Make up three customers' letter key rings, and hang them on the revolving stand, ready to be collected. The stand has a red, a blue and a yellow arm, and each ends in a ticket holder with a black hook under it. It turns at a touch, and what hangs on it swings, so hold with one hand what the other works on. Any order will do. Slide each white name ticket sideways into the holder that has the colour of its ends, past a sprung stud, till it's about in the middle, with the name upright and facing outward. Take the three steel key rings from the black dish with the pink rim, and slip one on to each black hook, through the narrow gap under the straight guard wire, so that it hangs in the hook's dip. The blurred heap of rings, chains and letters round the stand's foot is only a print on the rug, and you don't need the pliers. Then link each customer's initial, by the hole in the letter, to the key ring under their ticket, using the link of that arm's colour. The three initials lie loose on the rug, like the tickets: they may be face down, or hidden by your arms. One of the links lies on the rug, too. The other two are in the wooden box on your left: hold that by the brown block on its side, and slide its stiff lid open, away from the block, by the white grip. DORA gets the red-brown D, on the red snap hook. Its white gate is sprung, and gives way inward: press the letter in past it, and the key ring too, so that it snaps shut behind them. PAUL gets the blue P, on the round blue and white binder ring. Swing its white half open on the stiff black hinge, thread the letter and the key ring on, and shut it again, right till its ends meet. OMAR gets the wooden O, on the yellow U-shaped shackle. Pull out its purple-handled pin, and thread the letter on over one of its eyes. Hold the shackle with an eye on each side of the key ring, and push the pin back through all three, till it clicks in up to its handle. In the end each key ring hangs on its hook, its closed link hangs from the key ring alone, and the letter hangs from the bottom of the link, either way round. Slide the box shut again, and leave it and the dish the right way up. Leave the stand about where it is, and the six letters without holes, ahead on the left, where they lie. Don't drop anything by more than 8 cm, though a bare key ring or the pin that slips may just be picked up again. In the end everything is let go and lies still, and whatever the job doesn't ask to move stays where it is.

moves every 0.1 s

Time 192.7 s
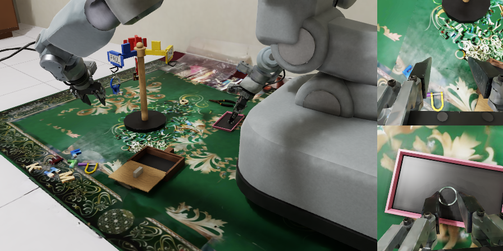C528 R542674574458590513527499596023e641553596 L428625512508582556599498488047e476523412

R502502500 L495531477493497501500
R502501500 L497520485496498500500
R502501500 L497521484496498500500
R502502500 L495525482494498501500
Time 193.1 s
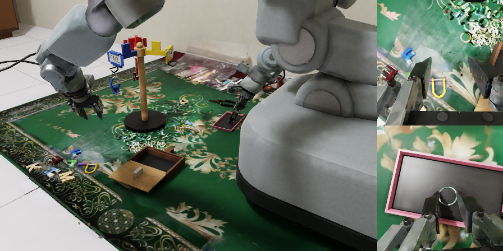C528 R542674574458590513527499596023e641553596 L426635505506586550600499491047e476525413

R502502500 L496531477493498500500
R502501500 L498520486496498500500
R502501500 L497521484495498500500
R502502500 L495526482494498501500
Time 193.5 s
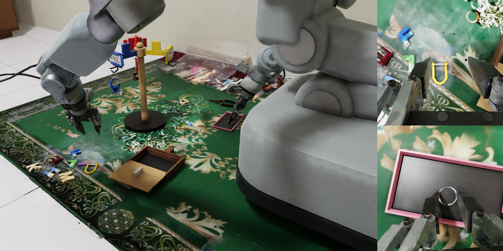C528 R542674574458590513527499596023e641553596 L424644499504590544600499493047e476528415

R502502500 L495529480494498501500
R502501500 L497521485496498500500
R502501500 L498517487496498500500
R502502500 L497516489496498501500
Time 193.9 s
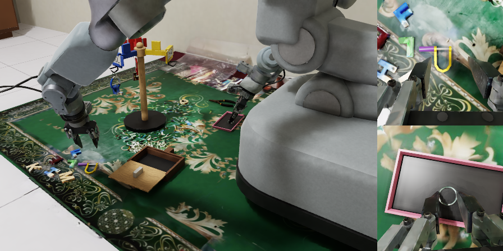C528 R542674574458590513527499596023e641553596 L422653493501592538600500496047e476531418

R502502500 L498516489497499500500
R502501500 L499514491498499500500
R502501500 L499511492498499500500
R502502500 L500508494
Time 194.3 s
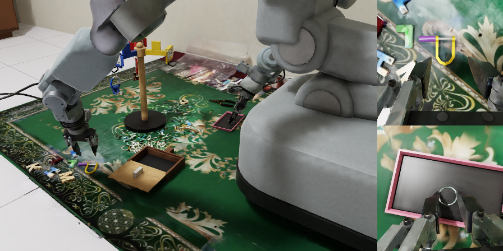C528 R542674574458590513527499596023e641553596 L421657490501594535600500497047e476533420

R502502500 L500507495498499500500
R502501500 L500507494
R502501500 L501507496
R502502500 L500507495498500500500
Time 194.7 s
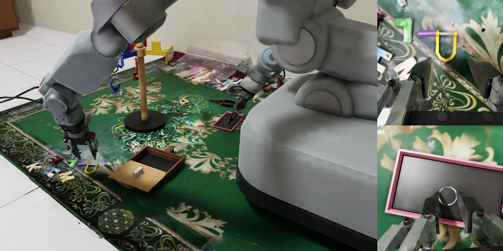C528 R542674574458590513527499596023e641553596 L421660488500594533600500498047e476534421

R502502500 L500505496
R502501500
R502501500
R502502500
R502502500
R502501500
R502501500
R502502500
R502502500
R503489499 L499508504
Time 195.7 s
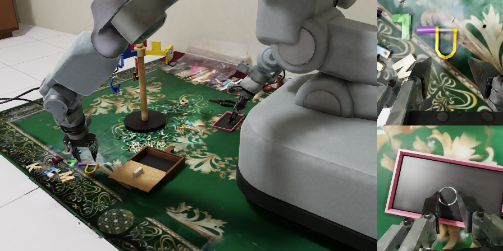C528 R542674574458590513527499596023e642552597 L421661488500595532600501498047e476535422

R505476499 L498516507500502500500
R494465498501500505490 L499520509
R485463496502500510490 L498519506500502500500
R488473495502500509490 L498513503
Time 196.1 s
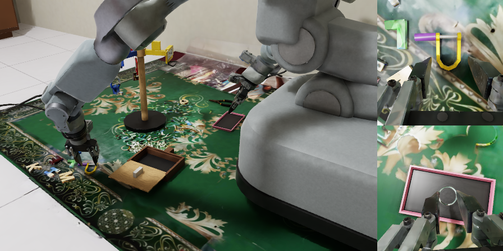C528 R540662574452586515527498596023e646548599 L420668492501594533600501495047e476539429

R486475495502500510490 L499511501
R481471496503500512490 L499510501
R483474495502500511490 L501510501
R482475494502500511490 L500507500
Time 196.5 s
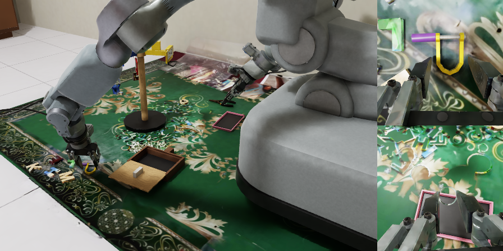C528 R533651574439577519527498596023e648546598 L420672492501594533600501495047e476542432

R479474494503500513490 L500505500
R480476494503500512490 L500503501
R481478493502500511490 L501502501500500500460
R477475494503500512490 L500501500500500500460
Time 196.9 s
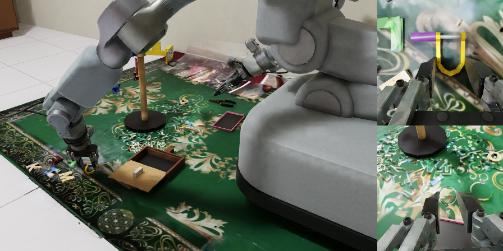C528 R524641573426564522527498596023e648547597 L420673492501594533600501495035e476542433

R479477494502500511490 L501500500500500499465
R478478494502500511490 L501500500500500499467
R476476495503500513490 L501501500500500500467
R478479495503500512490 L501500500500500500467
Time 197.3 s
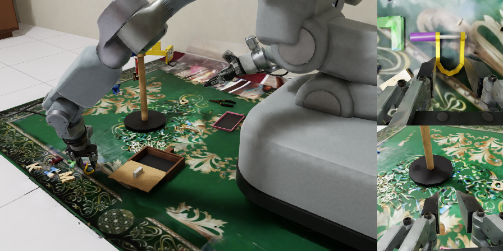C528 R514631571416549524527499596023e647550594 L420673492501594533600501495034e476543433

R479481497503500511490 L501500500
R475477497503501512490
R477479497503501511490
R478480497503500511490
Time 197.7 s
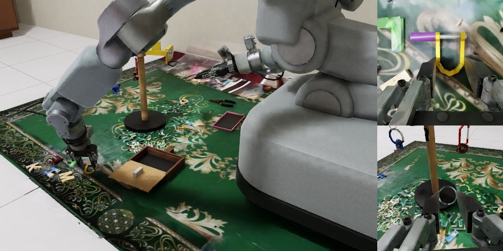C528 R505622569410533527528499596023e644555591 L420673492501594533600501495034e476543433

R480481498503500511490
R481482498502500510490
R486487498501500507490
R488490497501500504490
